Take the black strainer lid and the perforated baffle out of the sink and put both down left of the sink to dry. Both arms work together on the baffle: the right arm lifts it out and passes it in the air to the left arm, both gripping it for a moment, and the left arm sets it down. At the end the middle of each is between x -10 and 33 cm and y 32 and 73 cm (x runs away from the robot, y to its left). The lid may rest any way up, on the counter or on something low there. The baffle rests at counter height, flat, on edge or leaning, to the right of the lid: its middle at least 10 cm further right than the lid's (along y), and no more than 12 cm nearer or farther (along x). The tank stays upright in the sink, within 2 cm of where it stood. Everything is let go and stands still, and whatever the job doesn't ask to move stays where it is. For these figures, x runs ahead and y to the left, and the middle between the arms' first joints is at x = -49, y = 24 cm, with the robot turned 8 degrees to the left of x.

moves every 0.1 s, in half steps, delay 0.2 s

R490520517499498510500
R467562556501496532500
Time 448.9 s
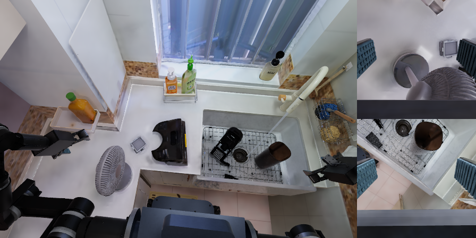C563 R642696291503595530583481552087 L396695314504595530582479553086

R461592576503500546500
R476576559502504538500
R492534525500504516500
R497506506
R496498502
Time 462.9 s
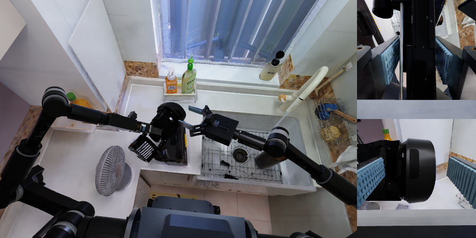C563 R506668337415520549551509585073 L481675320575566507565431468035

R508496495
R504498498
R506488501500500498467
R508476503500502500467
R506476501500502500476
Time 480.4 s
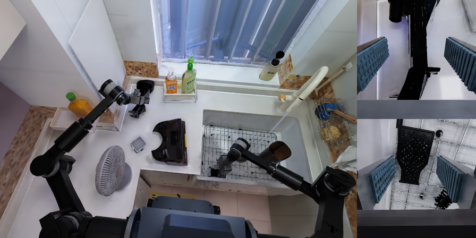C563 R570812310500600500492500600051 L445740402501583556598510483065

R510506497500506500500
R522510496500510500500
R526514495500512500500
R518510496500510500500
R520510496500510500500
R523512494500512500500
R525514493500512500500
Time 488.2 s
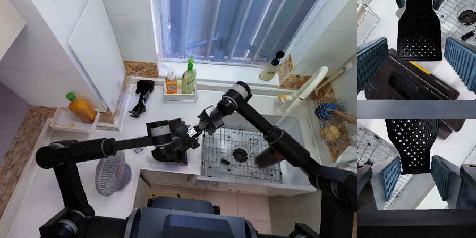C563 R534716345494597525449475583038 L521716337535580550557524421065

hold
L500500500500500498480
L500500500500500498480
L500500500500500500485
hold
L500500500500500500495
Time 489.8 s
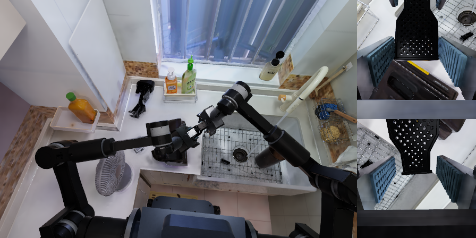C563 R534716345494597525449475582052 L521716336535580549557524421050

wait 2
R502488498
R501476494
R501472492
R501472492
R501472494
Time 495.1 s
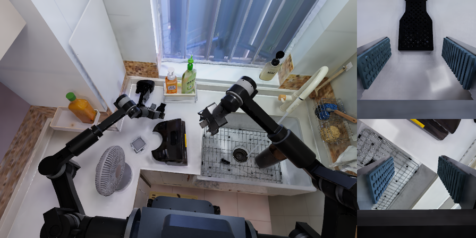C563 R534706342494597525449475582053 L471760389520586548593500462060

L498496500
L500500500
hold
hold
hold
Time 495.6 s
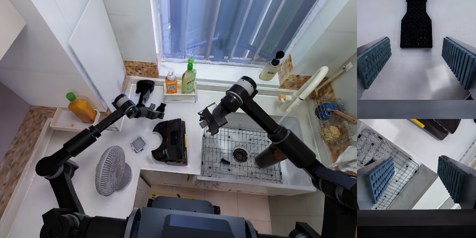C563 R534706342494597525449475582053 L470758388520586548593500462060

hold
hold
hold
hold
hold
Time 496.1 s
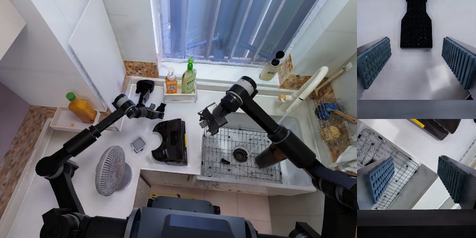C563 R534706342494597525449475582053 L470758388520586548593500462060

hold
hold
hold
hold
hold
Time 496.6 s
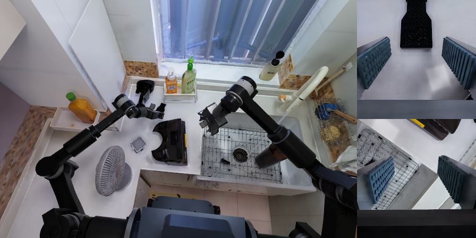C563 R534706342494597525449475582053 L470758388520586548593500462060

done
